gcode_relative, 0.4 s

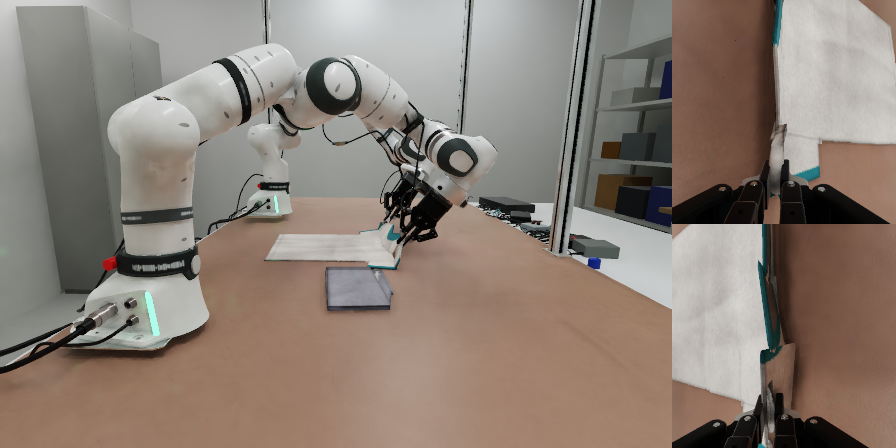R 483 -84 56, -60 13 -79, 80 1 -60, 12. L 473 242 56, -56 -36 -75, -80 -1 60, 12. Camera 331 -1159 340, -4 98 -21, 100 4 0

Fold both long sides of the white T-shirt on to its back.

T1 G91 G1 X7.5 Y0.3 Z0.5 A0.3 B0.0 C0.2 S29.9
T2 G91 G1 X5.4 Y0.0 Z0.1 A-0.1 B0.0 C0.1 S29.8
